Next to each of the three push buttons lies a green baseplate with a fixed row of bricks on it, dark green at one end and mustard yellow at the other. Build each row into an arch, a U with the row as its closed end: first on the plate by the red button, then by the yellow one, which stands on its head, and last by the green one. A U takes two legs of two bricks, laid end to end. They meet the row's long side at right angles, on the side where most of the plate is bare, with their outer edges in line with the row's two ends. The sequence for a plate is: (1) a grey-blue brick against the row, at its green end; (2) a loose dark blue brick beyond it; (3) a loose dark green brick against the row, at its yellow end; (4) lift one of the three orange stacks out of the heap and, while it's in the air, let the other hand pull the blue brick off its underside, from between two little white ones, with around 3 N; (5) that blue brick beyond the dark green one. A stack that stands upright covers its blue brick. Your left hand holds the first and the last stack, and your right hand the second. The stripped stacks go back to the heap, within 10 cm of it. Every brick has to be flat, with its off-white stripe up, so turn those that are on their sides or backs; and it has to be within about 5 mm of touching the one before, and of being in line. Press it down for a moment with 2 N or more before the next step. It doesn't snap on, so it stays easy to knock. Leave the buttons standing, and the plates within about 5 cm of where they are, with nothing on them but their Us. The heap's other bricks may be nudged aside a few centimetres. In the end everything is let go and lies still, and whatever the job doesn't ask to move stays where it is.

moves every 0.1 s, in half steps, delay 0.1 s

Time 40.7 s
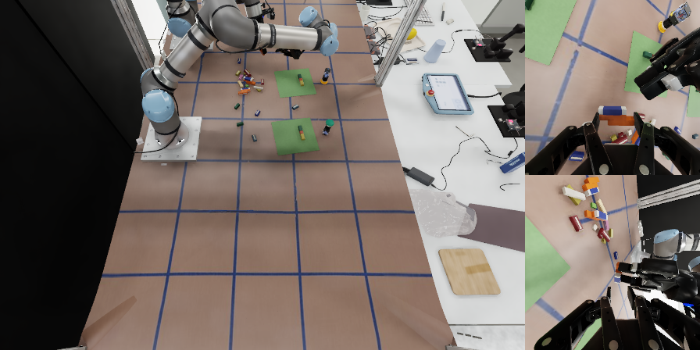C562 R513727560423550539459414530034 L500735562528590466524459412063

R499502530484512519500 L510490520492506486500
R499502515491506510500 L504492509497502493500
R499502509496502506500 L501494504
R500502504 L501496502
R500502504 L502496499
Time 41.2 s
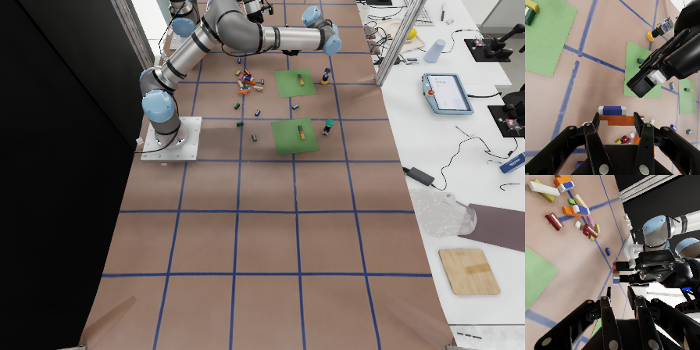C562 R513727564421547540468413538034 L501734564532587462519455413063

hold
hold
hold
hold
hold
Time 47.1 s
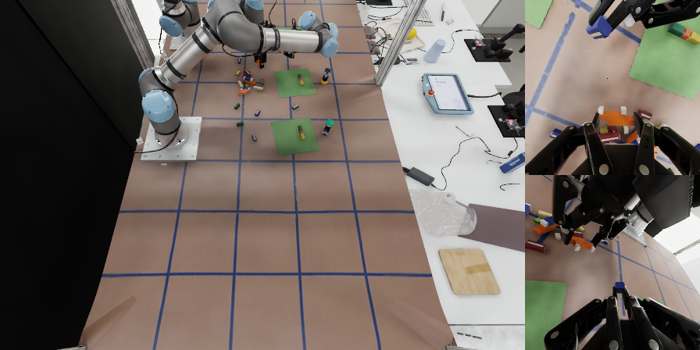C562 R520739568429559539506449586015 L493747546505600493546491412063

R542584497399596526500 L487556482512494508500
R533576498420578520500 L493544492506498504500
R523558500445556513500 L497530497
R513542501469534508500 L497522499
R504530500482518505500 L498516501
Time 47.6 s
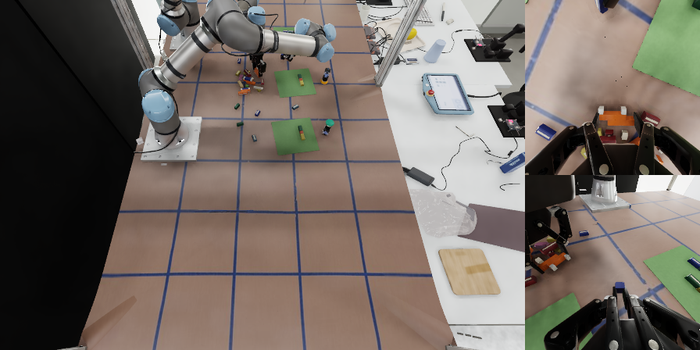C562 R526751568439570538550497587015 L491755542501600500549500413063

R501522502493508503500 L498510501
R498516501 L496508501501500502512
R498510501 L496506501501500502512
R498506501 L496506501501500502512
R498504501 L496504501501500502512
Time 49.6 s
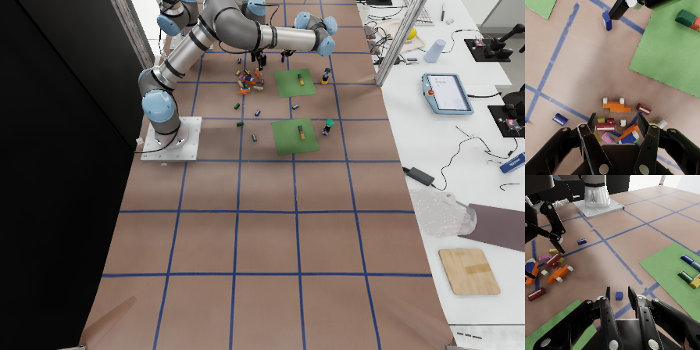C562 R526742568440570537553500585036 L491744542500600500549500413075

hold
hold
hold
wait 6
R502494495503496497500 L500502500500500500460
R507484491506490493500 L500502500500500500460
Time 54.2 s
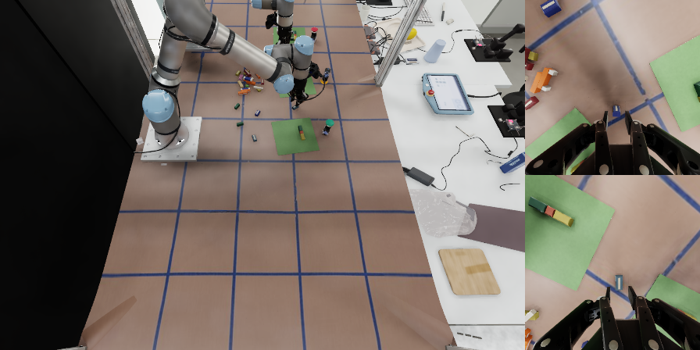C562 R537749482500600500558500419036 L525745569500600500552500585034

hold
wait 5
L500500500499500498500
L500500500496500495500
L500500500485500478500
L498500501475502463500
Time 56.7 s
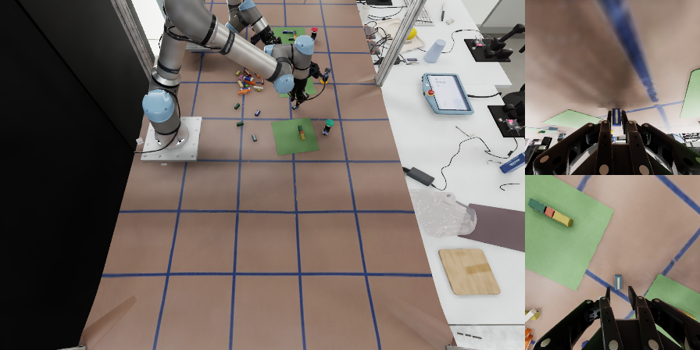C562 R538748482500600500558500419036 L525753569560571462554500584015

L501484502
L502454510510510494500
L503422520521520488500
L508418542550544474500
L508422561573564461500
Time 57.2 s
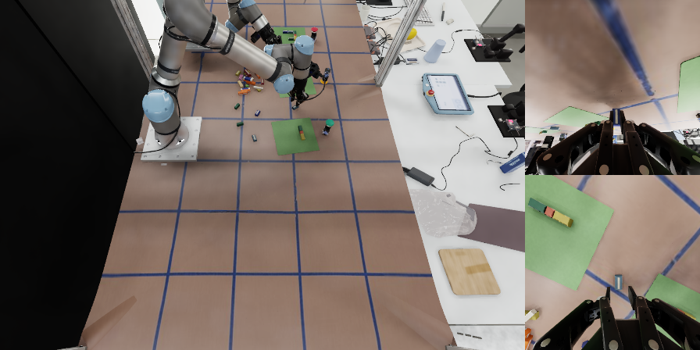C562 R538748482500600500558500419036 L525749570560571462557496582015

L511444579597586452500
L512464592614600445500
L515478599625608446500
L515488606632614447500
L516492609637618449500
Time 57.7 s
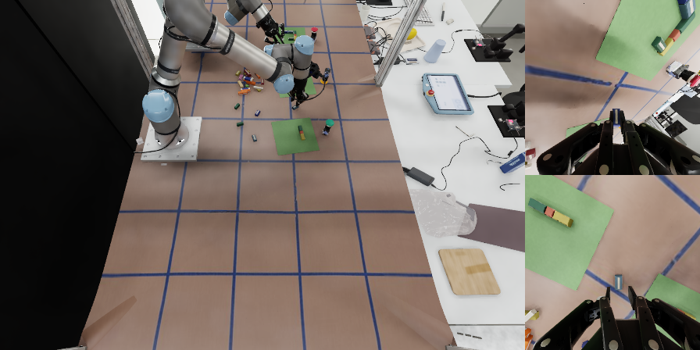C562 R538748482500600500558500419036 L527741582563572472577445532015

L518494613644622451500
L517496618650628455500
L518496619655632458500
L518498624661636462500
L519500628666638464500
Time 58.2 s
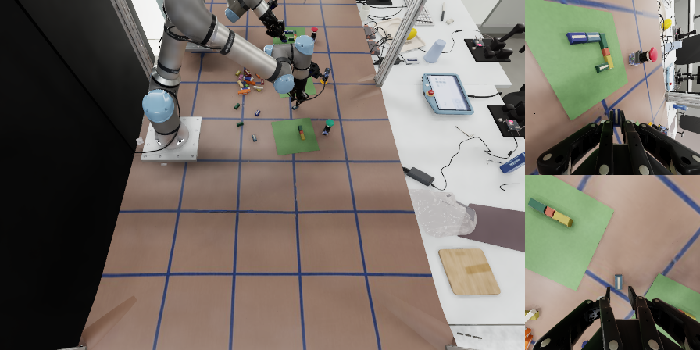C562 R538748482500600500558500419036 L529741596566573483560435454015

L518516624662634470500
L518534619659628473500
L513542600634606481500
L510546582610586486500
L508538559580562491500
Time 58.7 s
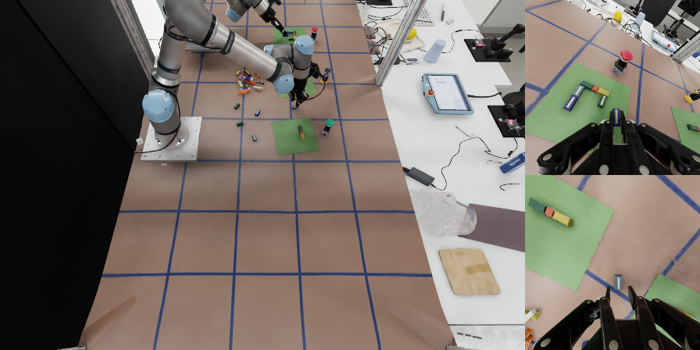C562 R538748482500600500558500419036 L532744610570571494514479403015

L504526537550538496500
L503514520527520498500
L502506510513510499500
L502502506506504500500
hold
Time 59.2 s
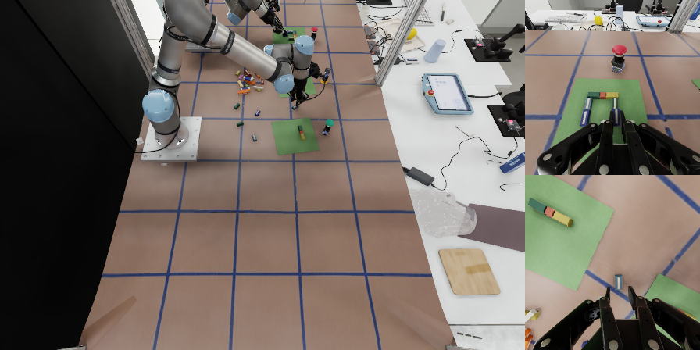C562 R538748482500600500558500419036 L532747615571571498498499400015

hold
hold
hold
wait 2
L499504498
L499508498
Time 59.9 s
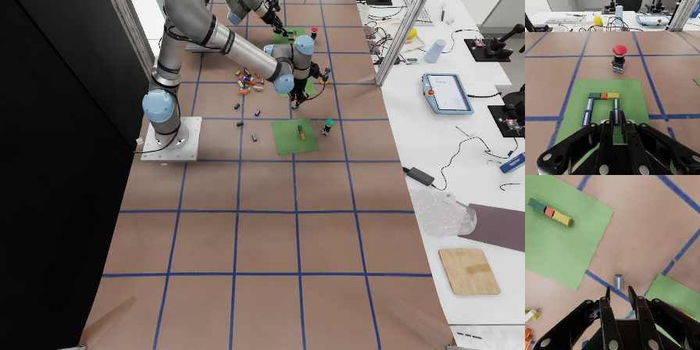C562 R538748482500600500558500419036 L532747615571571498497500400015

L499520498
L501530497
L502530499
L504528499
L504520499
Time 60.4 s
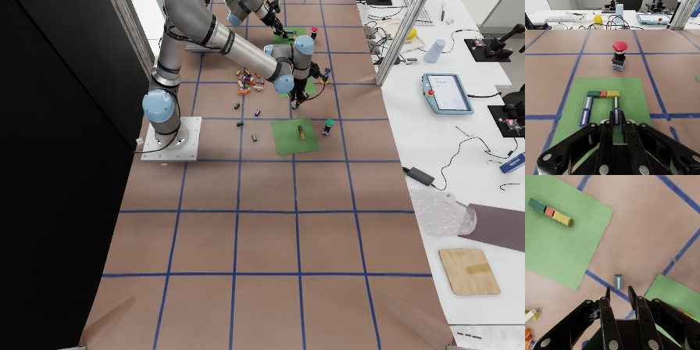C562 R538748482500600500558500419036 L532750615571571498497500400015

L504516499
L504512499
L502510499
L502510499
L500510500
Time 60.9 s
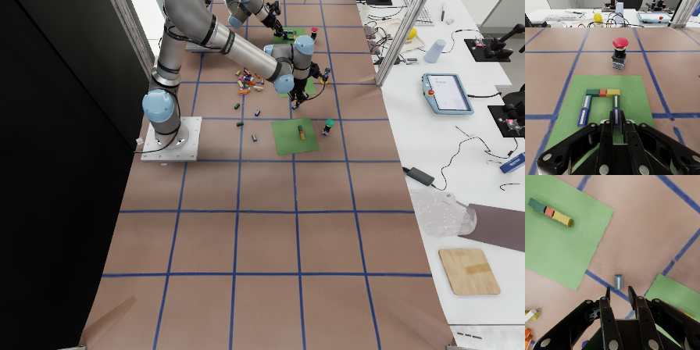C562 R538748482500600500558500419036 L533752615571571498497500400015

L499510498
L499510498
L497508499
L497506499
L497506499
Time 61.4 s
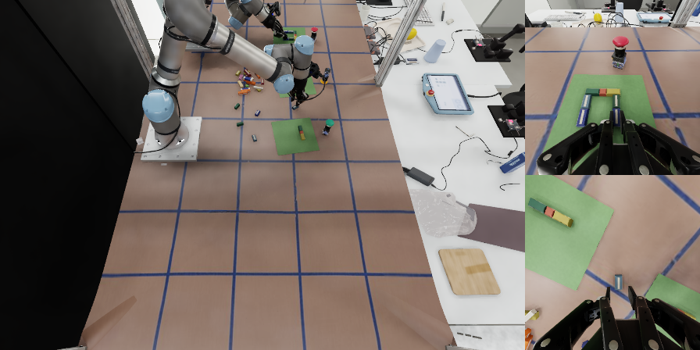C562 R538748482500600500558500419036 L533753615571570498497500400015

L497506499
L497506499
L497506499
L497506499
L497504499
L497504499
L497504499
L497504499
L497504499
L497504499
L497504499
L497504499
R505504502 L497502499498500501513
R508508505 L497502499498500501513
R508520505 L497498499498500501513
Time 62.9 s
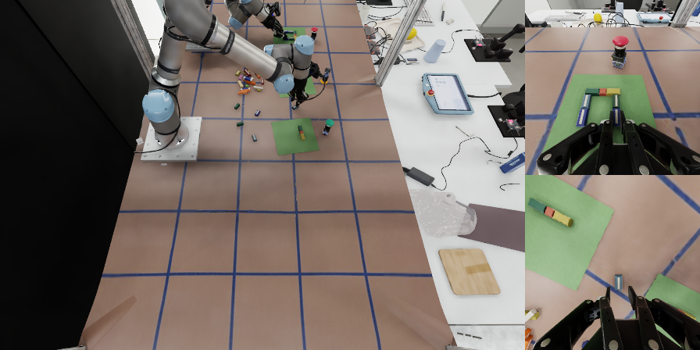C562 R538748482500600500558500419036 L533753615571570498497500400015

R508534505 L497496499498500501513
R506540504 L499474498500500504500
R503544503 L499452496
R501536502 L501422487502500523500
R498528501 L505396474502500538500
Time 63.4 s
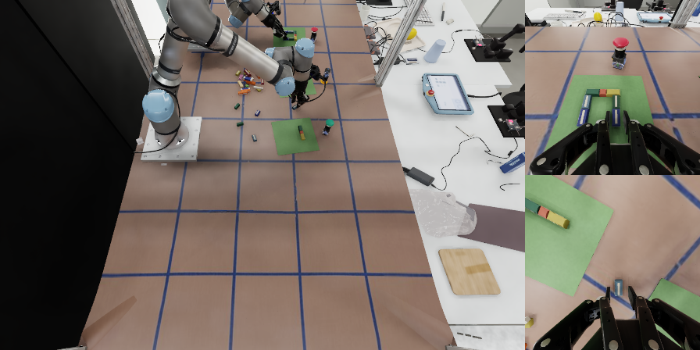C562 R539752483500600500558500419036 L533751615570572498498500400028

R498518501 L510386464503500559507
R498512501 L505400464502500555507
R498508501 L504394455502500568507
R498506501 L501414463502500555507
R499504498500500500478 L502418456502500568500
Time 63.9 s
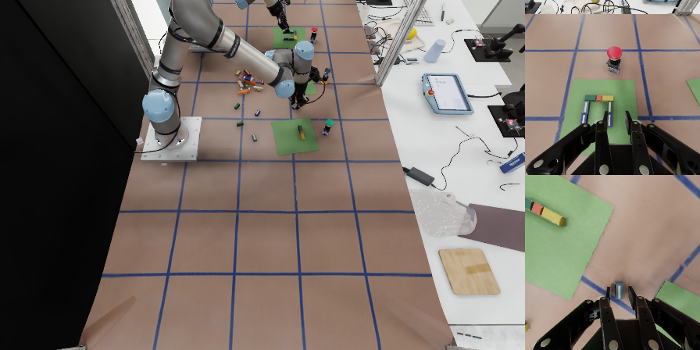C562 R539755483500600500558500419036 L535736610547588499498500400035

R499502498500500500478 L504422449502500578500
R500496500500500500478 L504440449503502580500
R500492500 L505454451504502578500
R500462511500502500492 L500472461503502559500
R502434521500506500500 L500482472502500540500
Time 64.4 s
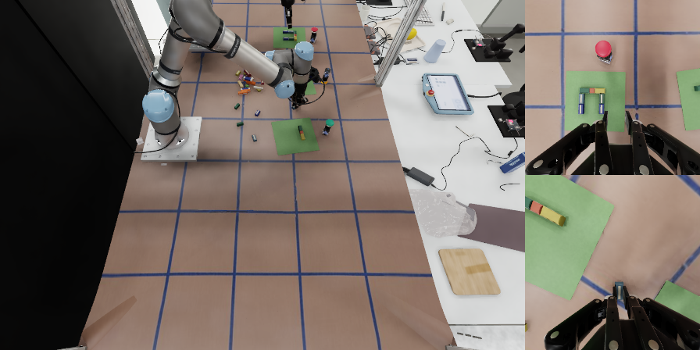C562 R538755483499600500558500418015 L536727603511599500498500400035

R504412565500516500500 L498490484500500523500
R507400607499526498500 L499496492501500513500
R508420654499538498500 L500500496500500506500
R506440688499548498500
R506466712500554500500
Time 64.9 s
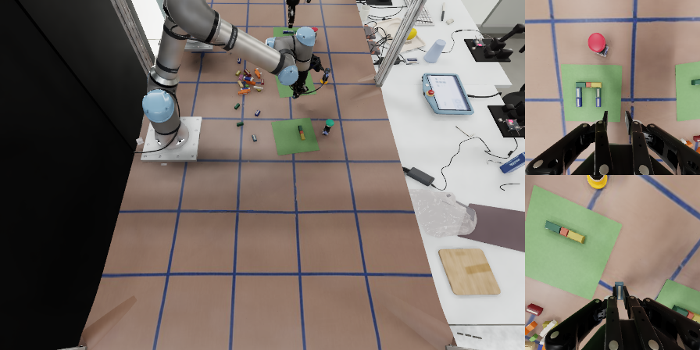C562 R539744497500600500548500412015 L536726601501600500498500400035

R505490725500558500500
R505518714500556500500
R504542700500552500500
R503546653500540500500
R502546611500528500500
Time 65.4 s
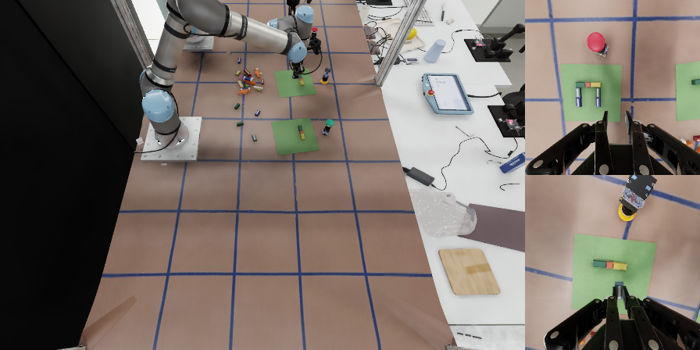C562 R540745528500600500521500402015 L536726601500600500498500400035

R501532568500518500500
R500520539500510500500
R502508521
R502502512
R502498506
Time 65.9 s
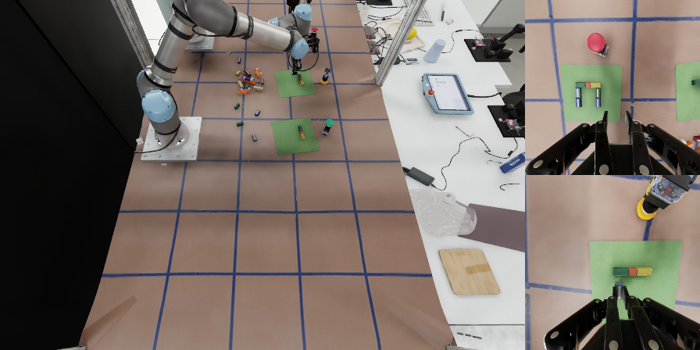C562 R540749536500600500514500401015 L536726601500600500498500400035

R501498504
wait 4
R501504497
R502510499
R504522499
R506532500
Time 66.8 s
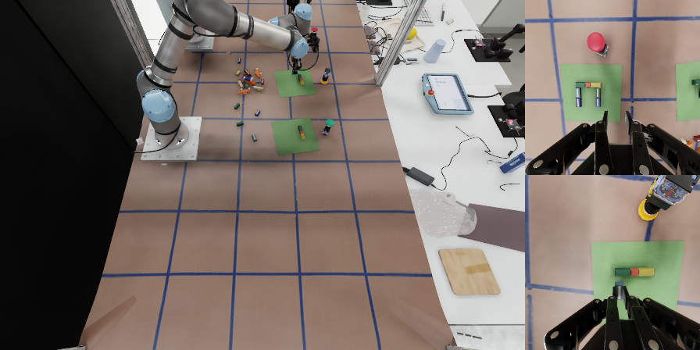C562 R540750537500600500513500401015 L536726601500600500498500400035

R508532499
R510528498
R508522499
R508516499
R506512500
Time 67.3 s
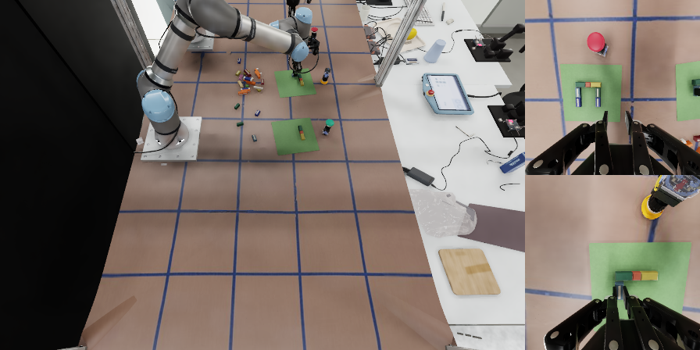C562 R541754537500600500514500401015 L536726601500600500498500400035

R504512499
R502510499
R501510497
R501510497
R499508498
